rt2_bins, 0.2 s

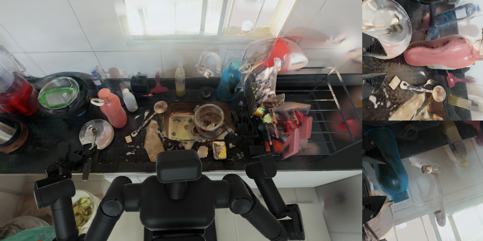R 447 -315 267, 98 17 -10, 15 -32 94, 56. L 270 437 190, 74 -31 -59, -37 -93 2, 30. Camera -101 -14 1185, 46 -1 -89, -2 -100 0

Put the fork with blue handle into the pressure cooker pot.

0 128 128 128 128 128 128 122 140 127 107 125 128 135 184
